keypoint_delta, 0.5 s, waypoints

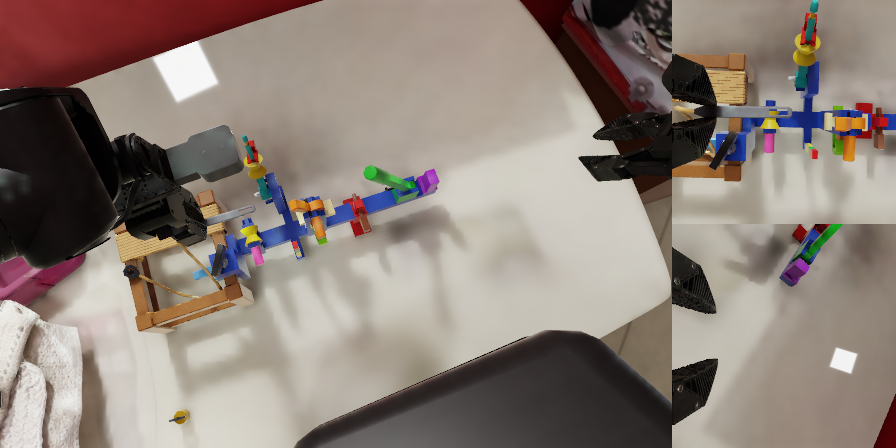R 386 701 292, -40 87 29, 59 0 81, 43. L -201 698 176, 12 99 5, 34 1 -94, 11. Camera 942, 0 97 24, 100 0 0

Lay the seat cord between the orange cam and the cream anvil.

R500500500497500496503500503 L554534514480501504488501482
